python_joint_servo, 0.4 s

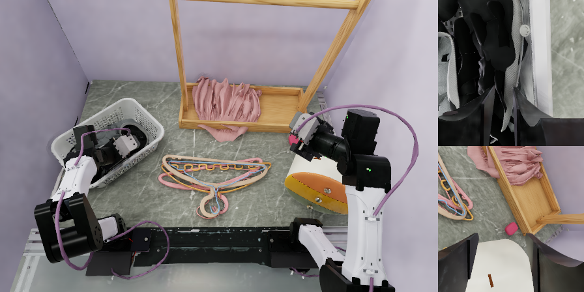R joints -3 52 78 -63 -34 -61, 227 -250 349, 70 51 -49, 71 -46 53, 57. L joints 16 70 38 -28 25 69, 280 346 92, 57 -27 -78, -74 -57 -35, 22. Camera -186 10 966, 52 -4 -86, 0 -100 4
right.servo_j([-0.058, 0.904, 1.356, -1.105, -0.594, -1.058])
right.gripper.move(0.057)
left.servo_j([0.276, 1.215, 0.670, -0.495, 0.429, 1.209])
left.gripper.move(0.022)

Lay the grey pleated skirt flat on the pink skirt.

left.servo_j([0.254, 1.135, 0.969, -0.719, 0.360, 1.210])
left.gripper.move(0.000)
